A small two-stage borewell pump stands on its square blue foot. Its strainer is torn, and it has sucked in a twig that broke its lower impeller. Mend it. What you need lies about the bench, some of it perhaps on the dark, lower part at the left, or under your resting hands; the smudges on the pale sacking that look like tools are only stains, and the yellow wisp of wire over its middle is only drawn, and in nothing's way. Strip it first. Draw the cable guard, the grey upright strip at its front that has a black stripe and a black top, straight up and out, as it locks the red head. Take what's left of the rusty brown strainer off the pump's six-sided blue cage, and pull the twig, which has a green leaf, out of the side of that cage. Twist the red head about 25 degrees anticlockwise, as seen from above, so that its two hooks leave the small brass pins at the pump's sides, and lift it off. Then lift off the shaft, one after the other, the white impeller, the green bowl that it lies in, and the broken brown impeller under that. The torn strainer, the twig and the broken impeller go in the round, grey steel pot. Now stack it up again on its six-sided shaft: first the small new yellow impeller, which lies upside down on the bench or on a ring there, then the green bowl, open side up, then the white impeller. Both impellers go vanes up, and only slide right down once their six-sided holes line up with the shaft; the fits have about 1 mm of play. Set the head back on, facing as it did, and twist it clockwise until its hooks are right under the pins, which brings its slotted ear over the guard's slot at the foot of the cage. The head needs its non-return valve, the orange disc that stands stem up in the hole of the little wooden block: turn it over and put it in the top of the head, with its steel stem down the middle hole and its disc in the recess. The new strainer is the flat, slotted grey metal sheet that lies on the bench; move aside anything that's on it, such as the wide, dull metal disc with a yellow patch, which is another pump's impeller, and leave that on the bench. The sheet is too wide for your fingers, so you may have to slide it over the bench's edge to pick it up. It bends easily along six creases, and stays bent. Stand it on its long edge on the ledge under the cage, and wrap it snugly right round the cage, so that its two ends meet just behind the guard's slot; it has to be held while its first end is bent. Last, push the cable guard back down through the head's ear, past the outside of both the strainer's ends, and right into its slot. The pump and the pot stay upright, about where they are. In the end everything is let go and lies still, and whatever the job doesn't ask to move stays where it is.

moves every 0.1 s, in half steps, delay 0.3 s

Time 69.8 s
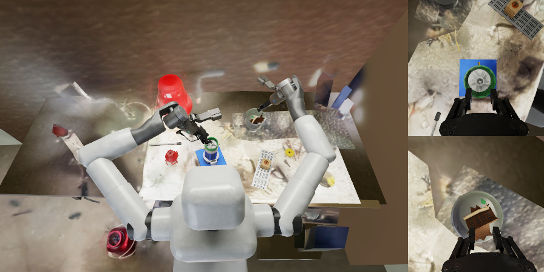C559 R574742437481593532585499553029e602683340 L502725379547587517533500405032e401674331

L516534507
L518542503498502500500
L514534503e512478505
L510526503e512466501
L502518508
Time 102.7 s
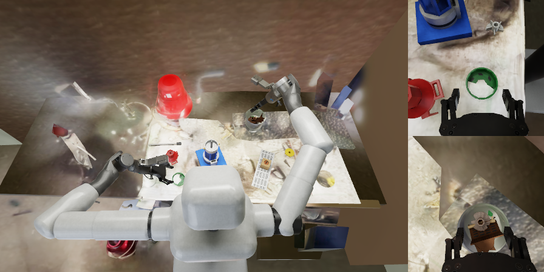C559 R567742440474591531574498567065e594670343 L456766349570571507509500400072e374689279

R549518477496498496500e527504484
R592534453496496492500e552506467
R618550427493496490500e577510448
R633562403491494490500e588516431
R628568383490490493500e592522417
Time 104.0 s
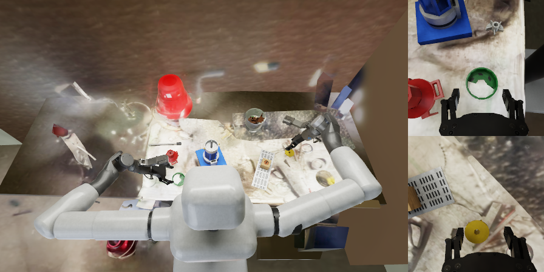C559 R615768392481597518563498578065e627680308 L456766349570571507509500400072e374689279

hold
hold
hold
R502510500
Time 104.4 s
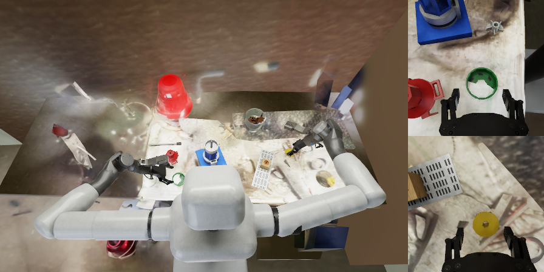C559 R615770388480596517561499579065e629681303 L456766349570571507509500400072e374689279

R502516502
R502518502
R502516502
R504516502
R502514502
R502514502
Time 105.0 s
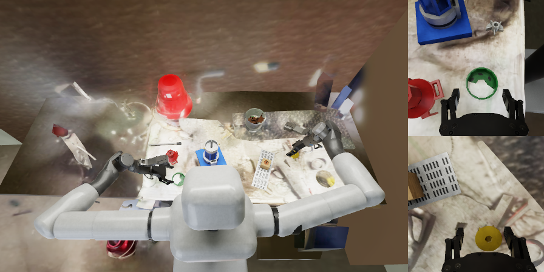C559 R616773388480596517561499579065e628682304 L456766349570571507509500400072e374689279

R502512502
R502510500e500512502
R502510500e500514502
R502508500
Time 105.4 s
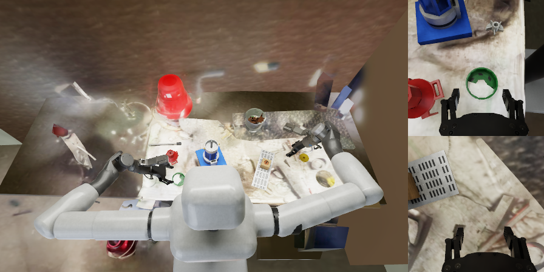C559 R616775389480596517561499579065e628682305 L456766349570571507509500400072e374689279

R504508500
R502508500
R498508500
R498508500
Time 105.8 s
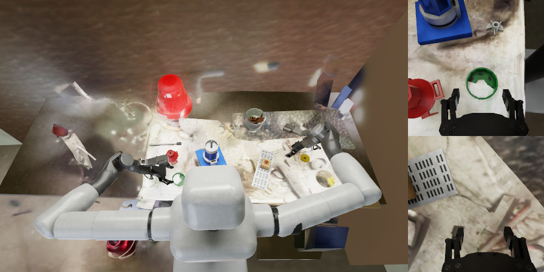C559 R616777389480596517561499579065e628684306 L456766349570571507509500400072e374689279

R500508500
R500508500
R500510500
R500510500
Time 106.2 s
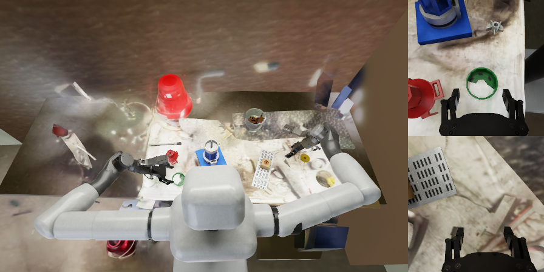C559 R616779389480596517561499579065e628684306 L456766349570571507509500400072e374689279

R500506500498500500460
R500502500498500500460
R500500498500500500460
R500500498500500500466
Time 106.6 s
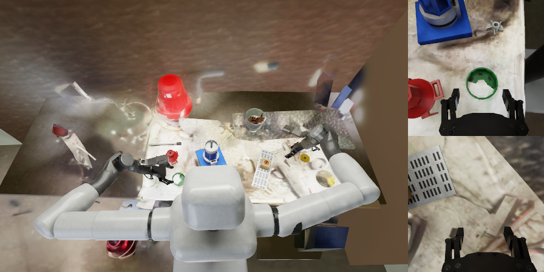C559 R616780389480596517561499579065e628684307 L456766349570571507509500400072e374689279

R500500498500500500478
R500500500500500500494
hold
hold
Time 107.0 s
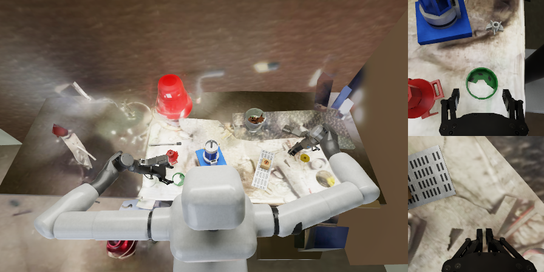C559 R616780389480596517561499579006e628684307 L456766349570571507509500400072e374689279

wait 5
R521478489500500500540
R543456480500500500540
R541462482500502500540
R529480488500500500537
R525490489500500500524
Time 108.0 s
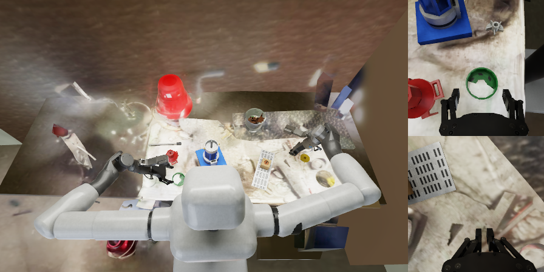C559 R618779388480597517561499580009e628684306 L456766349570571507509500400072e374689279

R525492489500502500511
R521492489
R519492489
R516494491
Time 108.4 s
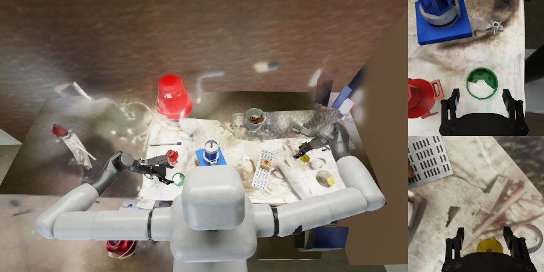C559 R625773385480597517561499579065e629684301 L456766349570571507509500400072e374689279

R516496493
R516496493
R516498491
R514498491
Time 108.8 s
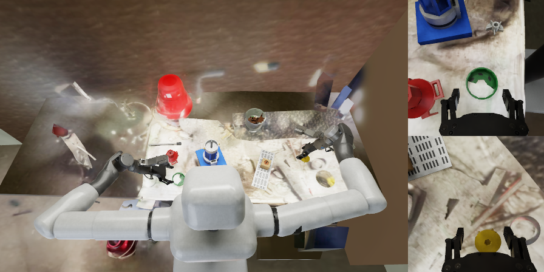C559 R628772383480597517561499579065e630684299 L456766349570571507509500400072e374689279

R512498493
R512498493
R512498493
R510498493
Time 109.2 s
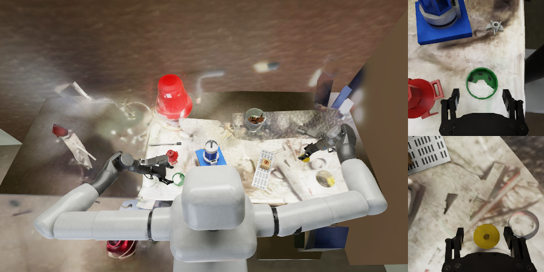C559 R630772382480597517561499579065e630684298 L456766349570571507509500400072e374689279

R510498493
R510500493
R510500495
R510500493
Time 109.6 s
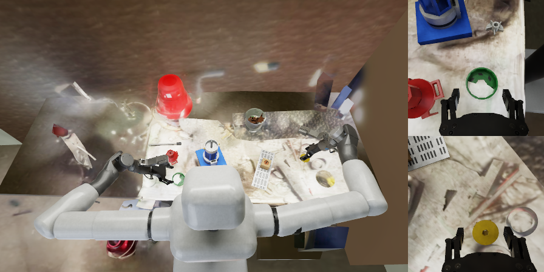C559 R632771382480597517561499579065e630684298 L456766349570571507509500400072e374689279

R510498493
R510498493
R510498495
R510500493
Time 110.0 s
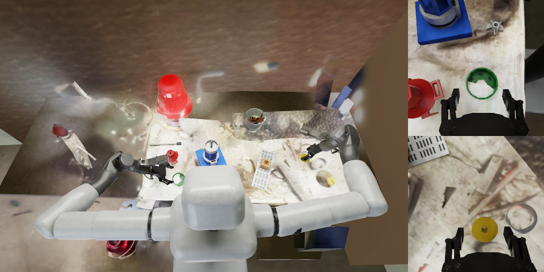C559 R634771381480597517561499579065e630684297 L456766349570571507509500400072e374689279

R508500494
R506500496
R504500498
hold
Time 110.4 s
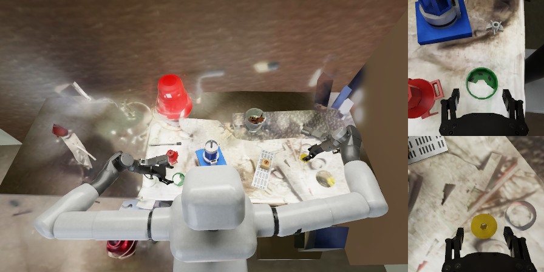C559 R635771380480597517561499579065e631684297 L456766349570571507509500400072e374689279

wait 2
R502508498
R502516500
R500520502
R500518502
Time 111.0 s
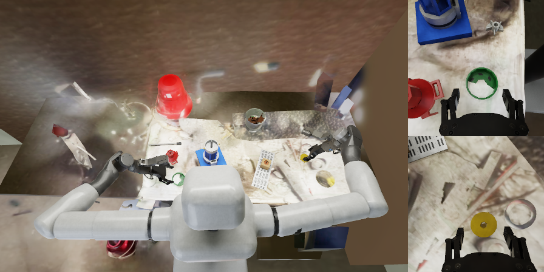C559 R636771380480597517561499579065e631685297 L456766349570571507509500400072e374689279

R500516500
R500514500
R500512502
R500510502
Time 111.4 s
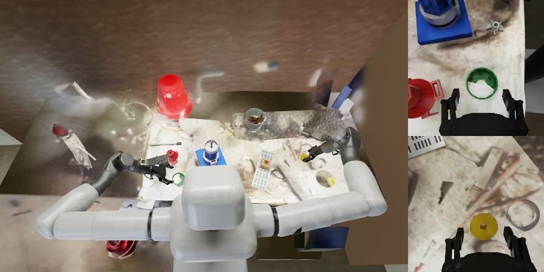C559 R636774380480597517561499579065e630685298 L456766349570571507509500400072e374689279

R500510502
R500510502
R500510502
R500506502
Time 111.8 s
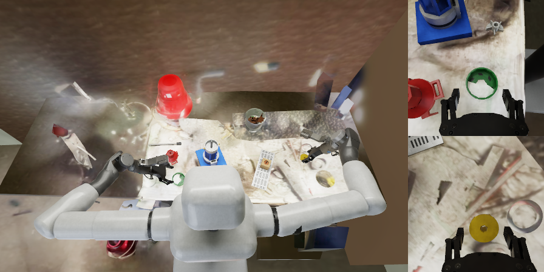C559 R636776380480597517561499579065e630685299 L456766349570571507509500400072e374689279

R500506502
R500506502
R500508500
R498510500
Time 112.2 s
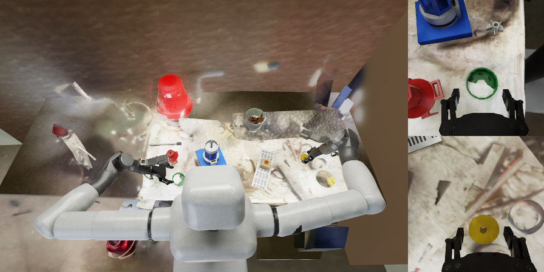C559 R636778380480597517561499579065e630685300 L456766349570571507509500400072e374689279

R498510502
R498508502
R500508502
R500508500
